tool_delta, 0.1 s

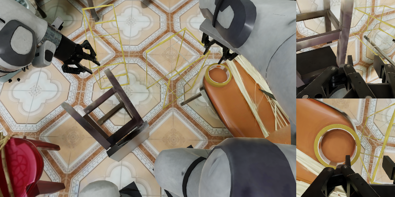R 234 576 394, -9 99 -11, -76 1 65, 56. L -208 623 380, 50 87 2, 71 -42 56, 39. Camera 1058, 0 93 37, 100 0 0

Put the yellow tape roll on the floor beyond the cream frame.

R511491515502500485501 L500500500500500500501
